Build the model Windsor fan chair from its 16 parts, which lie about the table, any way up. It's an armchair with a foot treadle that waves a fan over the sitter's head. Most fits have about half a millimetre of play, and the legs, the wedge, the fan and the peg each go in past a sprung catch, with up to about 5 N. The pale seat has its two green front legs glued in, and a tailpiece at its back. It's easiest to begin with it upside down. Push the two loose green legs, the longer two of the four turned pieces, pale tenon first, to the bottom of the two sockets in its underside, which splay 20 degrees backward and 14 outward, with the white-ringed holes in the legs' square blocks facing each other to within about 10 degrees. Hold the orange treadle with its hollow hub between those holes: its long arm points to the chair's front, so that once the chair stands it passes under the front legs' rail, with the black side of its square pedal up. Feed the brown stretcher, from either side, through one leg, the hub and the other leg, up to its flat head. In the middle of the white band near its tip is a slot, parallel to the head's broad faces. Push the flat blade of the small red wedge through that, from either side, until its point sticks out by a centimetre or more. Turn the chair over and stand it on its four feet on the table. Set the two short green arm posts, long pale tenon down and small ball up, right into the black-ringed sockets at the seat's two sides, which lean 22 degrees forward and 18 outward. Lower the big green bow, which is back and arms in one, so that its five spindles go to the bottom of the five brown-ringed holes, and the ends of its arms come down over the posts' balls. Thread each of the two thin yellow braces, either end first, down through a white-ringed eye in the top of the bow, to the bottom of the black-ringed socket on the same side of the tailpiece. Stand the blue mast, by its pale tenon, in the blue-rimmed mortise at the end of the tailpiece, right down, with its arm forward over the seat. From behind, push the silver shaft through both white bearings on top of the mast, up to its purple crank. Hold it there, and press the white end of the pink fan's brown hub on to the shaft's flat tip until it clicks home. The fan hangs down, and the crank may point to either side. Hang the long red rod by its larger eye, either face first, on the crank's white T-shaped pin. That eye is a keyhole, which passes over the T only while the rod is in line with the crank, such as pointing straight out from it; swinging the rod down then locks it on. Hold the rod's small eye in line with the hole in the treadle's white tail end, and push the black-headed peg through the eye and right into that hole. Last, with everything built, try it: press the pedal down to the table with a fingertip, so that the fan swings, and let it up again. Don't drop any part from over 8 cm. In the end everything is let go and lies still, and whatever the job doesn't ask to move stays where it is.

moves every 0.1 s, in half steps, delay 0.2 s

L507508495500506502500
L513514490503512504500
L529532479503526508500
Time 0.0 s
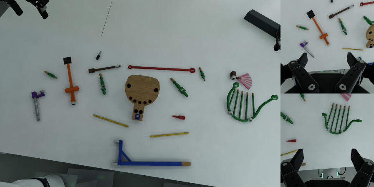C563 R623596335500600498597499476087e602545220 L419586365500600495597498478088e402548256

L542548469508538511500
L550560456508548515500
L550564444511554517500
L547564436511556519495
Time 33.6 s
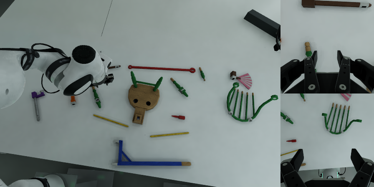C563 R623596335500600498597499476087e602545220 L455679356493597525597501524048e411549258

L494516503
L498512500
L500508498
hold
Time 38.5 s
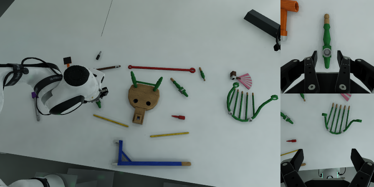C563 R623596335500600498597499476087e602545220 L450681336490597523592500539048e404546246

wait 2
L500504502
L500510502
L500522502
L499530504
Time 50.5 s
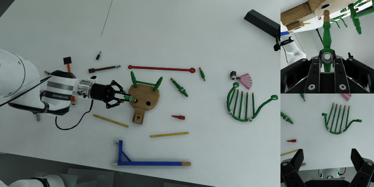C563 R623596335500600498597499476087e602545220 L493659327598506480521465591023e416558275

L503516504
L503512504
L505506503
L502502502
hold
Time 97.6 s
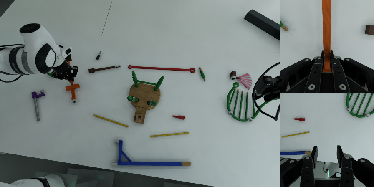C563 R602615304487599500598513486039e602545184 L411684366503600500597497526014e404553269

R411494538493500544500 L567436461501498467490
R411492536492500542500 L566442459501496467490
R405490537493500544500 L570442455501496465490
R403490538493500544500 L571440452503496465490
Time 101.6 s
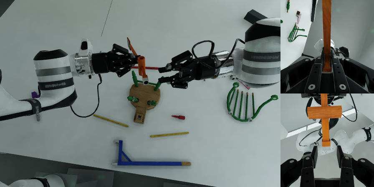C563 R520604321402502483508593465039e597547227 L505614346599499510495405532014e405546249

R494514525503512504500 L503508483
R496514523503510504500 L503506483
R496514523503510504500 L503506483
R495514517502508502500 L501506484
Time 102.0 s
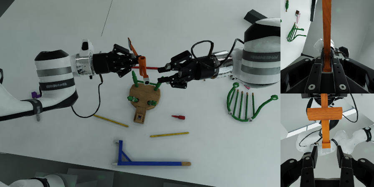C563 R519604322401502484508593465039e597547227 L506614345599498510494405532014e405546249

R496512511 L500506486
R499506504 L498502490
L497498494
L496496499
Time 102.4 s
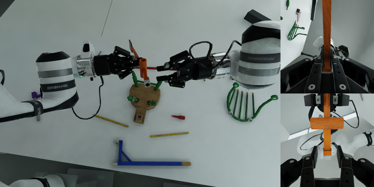C563 R518606324401502487506594466039e596547228 L507615344600498509495406533014e405546249

R502496500 L496494499
R502496500 L496494499
R502496500 L496494499
R502496500 L496494499
R502496500 L496494499
R502496500 L496496499
R502496500
R502496500
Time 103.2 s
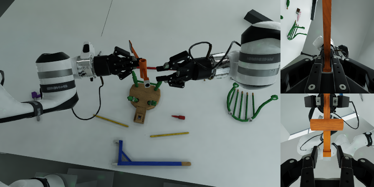C563 R518606324401501488506594466039e596547229 L507615343600497509494406534014e405546249

R502496500
R502496500
R502496500
R502496500
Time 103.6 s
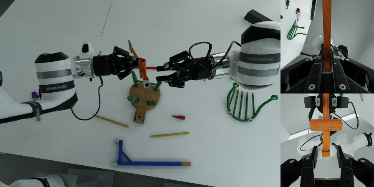C563 R518606324401501488506594466039e596547228 L506614343599497510494406534014e405546248

hold
hold
hold
hold
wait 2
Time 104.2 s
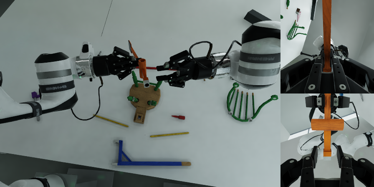C563 R518606324401501488506594466039e596547228 L506614343599497510494406534014e405546248

R496502499
R491502497
R481500495
R470500493
R458500490
R452500491
R452500491
R456500493
R467498493
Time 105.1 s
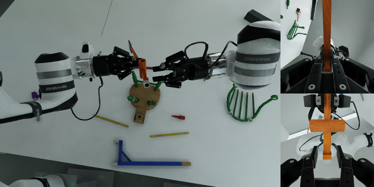C563 R515606324401502487506594467039e596547228 L506614343600497510494406534014e405546248

R471498495
R473498496
R475498496
R475500496
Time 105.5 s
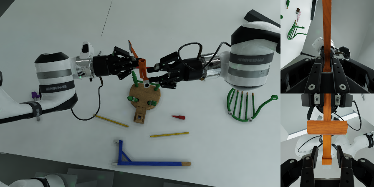C563 R510606323401502487506594467039e595547228 L506614343600497510494406534014e405546248

R475500496
R477500496
R479500495
R483500497
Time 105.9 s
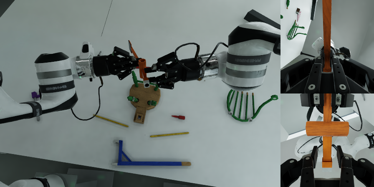C563 R508606323401502487506594467039e594547228 L506614343600497510494406534014e405546248

R488498498
R488498498
R489498498
R489500498
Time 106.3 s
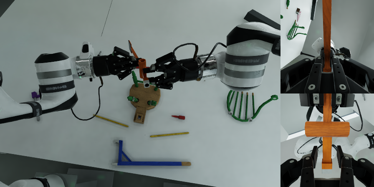C563 R507606322401502487506594467039e594547228 L506614343600497510494406534014e405546248

R493500497
hold
hold
hold
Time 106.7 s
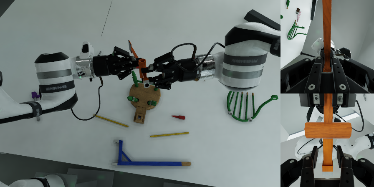C563 R506606322401502487506594467039e594547228 L506614343600497510494406534014e405546248

R502500498498500500460
R502500498498500500460
R502500498498500500462
R502500498500500500477
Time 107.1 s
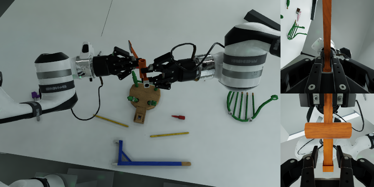C563 R506606322401502487506594466030e594547228 L506615343600497509494406534014e405546248

R502500500500500500483
R502500500500500500483
R502500500500500500483
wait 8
L500500502502500500516
L500500502502500500516
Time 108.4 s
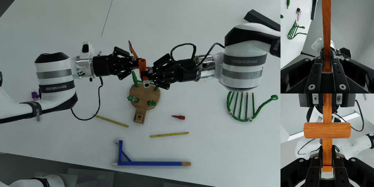C563 R506606322401502488506594465016e594547228 L506615343600497509494406534014e405546248

L500500502502500500516
L500500502502500500506
hold
hold
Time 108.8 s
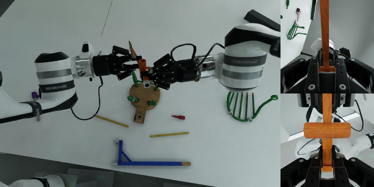C563 R506606322401502488506594465016e594547228 L506614343600497509494406534030e405546248

hold
hold
hold
hold
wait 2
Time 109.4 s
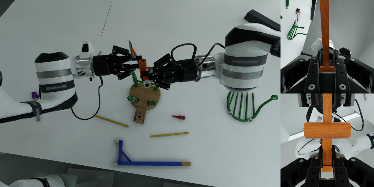C563 R506606322401502488506594465016e594547227 L506614343600497509494406533030e405546248

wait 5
L496500499
L489500498
L475500496
L463502494
L444502489
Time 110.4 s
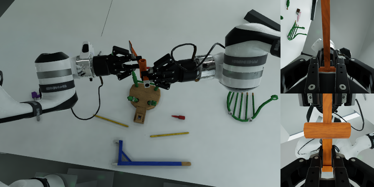C563 R506606322401502488506594465016e594547227 L506615344600497510494406533030e405546248

L431502485498500500500
L415502477499500506500
L406498470500500512500
L399490465502500526500
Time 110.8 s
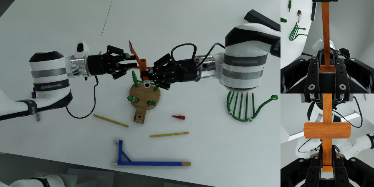C563 R506606322401502488506594465016e594547227 L500616345600498509495406533030e403546248

L396484460504500536500
L397482462505498546505
L397482462508498549505
R500502500501498494490 L399484463508498551506
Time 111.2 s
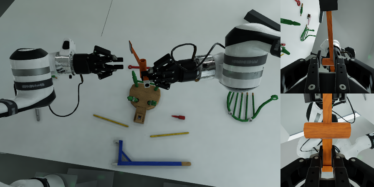C563 R506606322401502488506594465016e594547227 L486618344599511507509405529030e399545242

R500506498502500489490 L401490463508498551500
R500514498504500475490 L402494467508500553500
R499524496506502461490 L404498469508500553500
R497526494508502448490 L407496472508502553500
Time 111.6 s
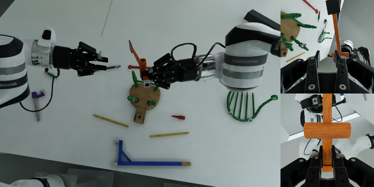C563 R506606322401503488507594466016e594547227 L472616341593537506534409523036e395545229

R493524491509504444490 L409494476511502555500
R493524491511504444490 L412492480509504555500
R494528491511504444490 L412490480509506555500
R499534492511504444490 L414490479506506554500
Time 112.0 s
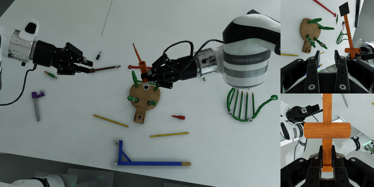C563 R506610322403522488525591468016e595546223 L459617338581558506556419517036e394546221

R499538494511504444490 L411490478504508554500
R499540496511504444490 L411490478504508554500
R500540498511504444490 L411488478504510554500
R498540498511504444490 L411488478503510554500
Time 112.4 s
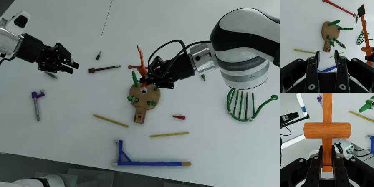C563 R506615321415552492552581472016e595544217 L443617337560580505580440508036e396547216

R498542498512504446490 L411488476503510554500
R498548498512502446490 L411488478501510555500
R498552498514502447490 L411488478501510555500
R496562499514502447490 L415488477500510553500
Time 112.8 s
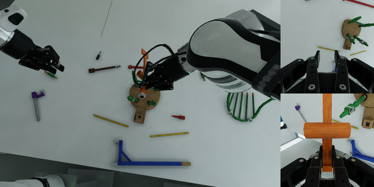C563 R506621320430572495570566474016e594544215 L431617335539592503592461501036e398547215

R494570499516502447490 L417488477500510551500
R492582501516502447490 L434490480498508541500
R490592502516502447490 L450490482499506533500
R488594504516502449490 L471490484501502520500
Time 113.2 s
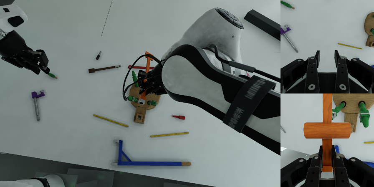C563 R506630318456590501587543476016e592544215 L416616333511599500599489492036e400547214

R488592504516502449490 L486492486502500512500
R487582506515502453490 L492492487501500508500
R485572506515500455490 L494492487
R483566511511500466490 L496492486
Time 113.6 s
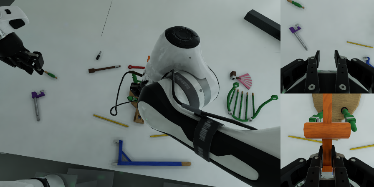C563 R507643316483598508595519476016e588545218 L412616333502600499599498490036e401547214

R486560512506498475490 L498492488
R488548514503498483490 L498492488
R492542515502498489490 L498494490
R492536513503498493490 L499496494
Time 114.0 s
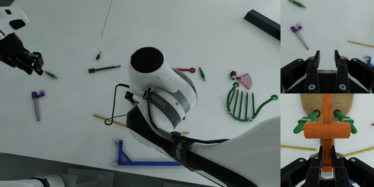C563 R506652315499599513597504476016e584547222 L411616332500600499599500489036e402547214

R490532512 L499500496
R488528512 L500504498
R486528512 L500506500
R486524512 L500508500
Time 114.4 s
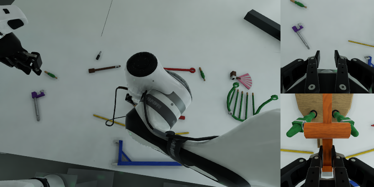C563 R507657315502599512597501476016e582548225 L411614331499600500599501489036e402548212

R487526510 L500508500
R487528510 L500506500
R487528510
R489524508
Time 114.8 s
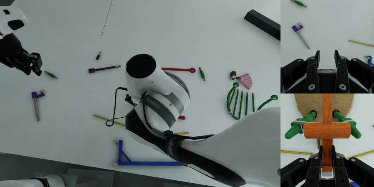C563 R507659316502599512597501476016e582549226 L411615331499600500599501489036e402548212

R489520508
R491516507
R491512507
R491512507
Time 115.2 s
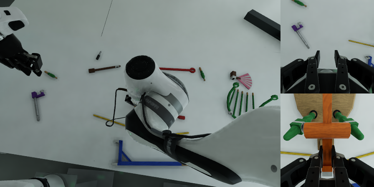C563 R506660316502599512597501476016e581549227 L411615331499600499599501490036e402548212

R491512507
R491512506
R492510501
R496506501
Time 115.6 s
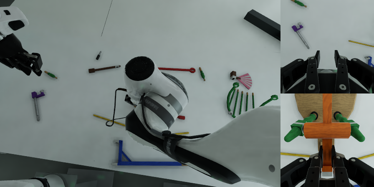C563 R506661317502599514597501477016e581549227 L411615331499600500599501490036e402548212

hold
hold
R500496500
R500496500
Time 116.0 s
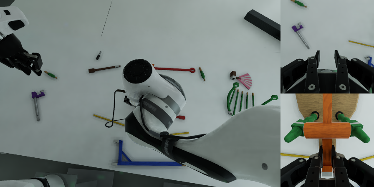C563 R505662317502599514597501477016e580550228 L411615331499600500599501490036e402548212

R500496500
R500496500
R500496500
R500496500
R500496500
R500496500
R502496500
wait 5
R502502500
R502506500
R502516500
R502526500
R502528500
R502534500498500498490
R500538502
R498538502
R497538505
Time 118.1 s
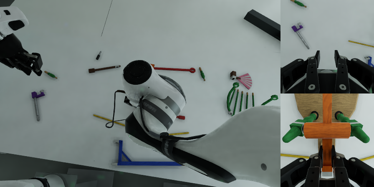C563 R506663317503599514597500477016e580550229 L411615331499600500599501490036e402548212

R497538505
R497536505
R499534504
R499530504
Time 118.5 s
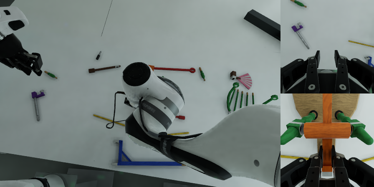C563 R505666317503599514597500477016e579550230 L411615331499600500599501490036e402548212

R499528504
R499524504
R499522504
R501522504
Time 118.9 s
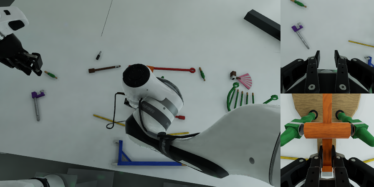C563 R505667317503599514597500477016e579551231 L411615331499600500599501490036e402548212

R501520504
R500520502
R500514502
R500506502
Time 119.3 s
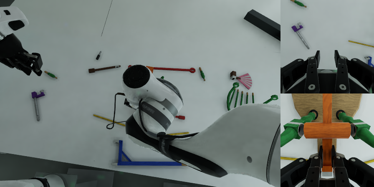C563 R505669317503599514597500477016e579551231 L411615331499600500599501490036e402548212

hold
R500496502
R500496502
R500496500
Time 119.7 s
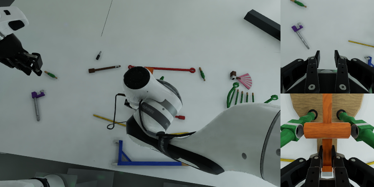C563 R505671317503599513597500477016e578552232 L411615331499600500599501490036e402548212

R500496500
R500496500
R500496500
R500496500
R500496500
R500496500
R500496500
R500496500
R500496500
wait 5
L501506506497496496505
L504514512496492490505
L508530525491482481505
L516544538488474474500
L524556551482466464500
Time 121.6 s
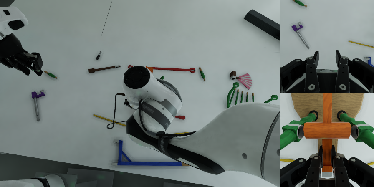C563 R505670317503599514597500477016e578552232 L411615331499600500600501491041e402548213

L527560558480462461500
L528558564479460459500
L527552569480458461500
L527548571478458463500
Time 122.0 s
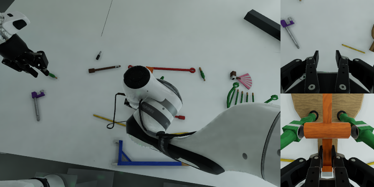C563 R505670317503599514597501477016e578552232 L412625336514599493599487509042e401546222

L527544571478456463500
L527542571478456463500
L525542571478456463500
L523542571478456465500
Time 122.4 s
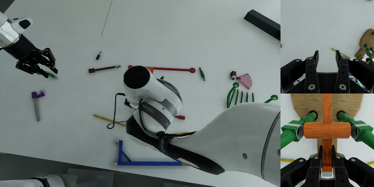C563 R505670317503599514597500477016e578552232 L415633343529595488593475528042e400545234

L522540573478454465500
L522540573477454467500
L522538573477454467500
L522538573477454467500
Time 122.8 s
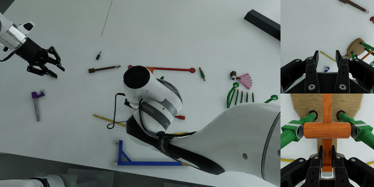C563 R505670317503599514597500477016e578552232 L417643351548587486577466554042e398546248

L520538576477454469500
L518538576477454469500
L518538576477454469500
L518536576477454469500
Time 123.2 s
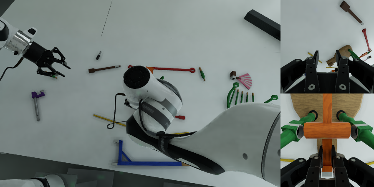C563 R505670317503599514597500477016e578552232 L420650357560579487561466571042e397548258

L516536576475454472500
L514536579475452472500
L514536579475452472500
L514536579475452472500
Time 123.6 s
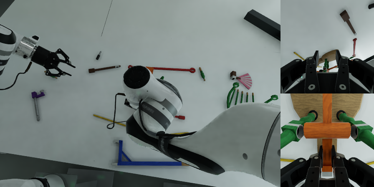C563 R505670317503599514597500477016e578552232 L422659364570571492539471587042e395552268

L513536579475452472500
L513536579475452472500
L511536581476452473500
L512534577478456475500
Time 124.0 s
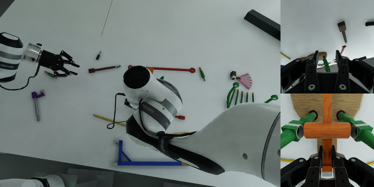C563 R505670317503599514597500477016e578552232 L425668372579561501512483598042e394557277

L512528573482462477500
L512518565487470480500
L515512556494478485500
L516508550498484486500
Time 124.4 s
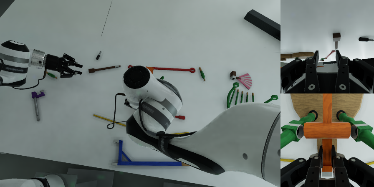C563 R505670317503599514597500477016e578552232 L426675378583556509493495600042e393561283

L517502546500486488500
L517500542500488490500
L515500542502488489500
L514500540503490491500
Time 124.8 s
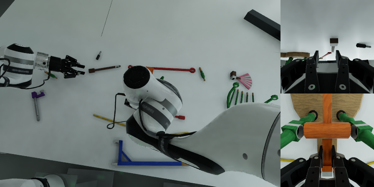C563 R505670317503599514597500477016e578552232 L427679381584553512486500599042e393564286

L516500538505492491500
L516498538505494491500
L514494536505494491500
L510490537505494493500
